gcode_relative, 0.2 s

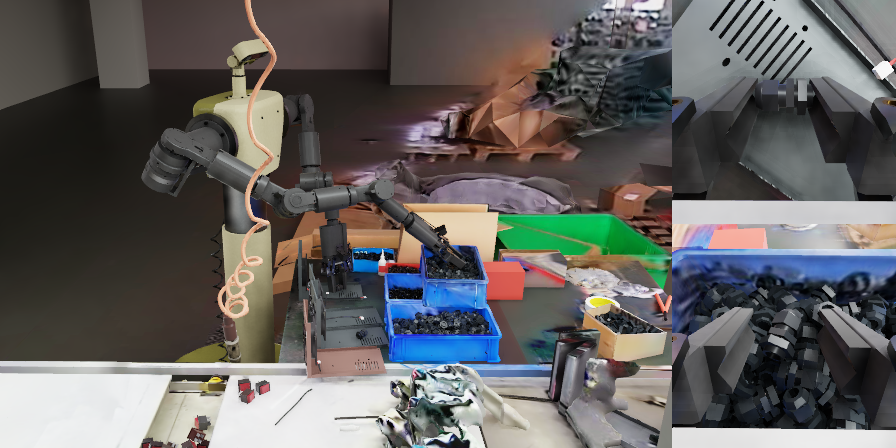R 682 66 151, 73 28 -63, 33 -94 -4, 43. L 313 9 25, 15 -19 -97, -46 -88 10, 33. Camera 949 -1738 917, -32 88 -34, 94 34 0

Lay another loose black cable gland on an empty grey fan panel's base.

T1 G91 G1 X-0.3 Y0.8 Z0.6 A0.2 B0.0 C0.4 S0.0
T2 G91 G1 X0.2 Y0.7 Z0.0 A0.0 B0.4 C0.4 S47.9
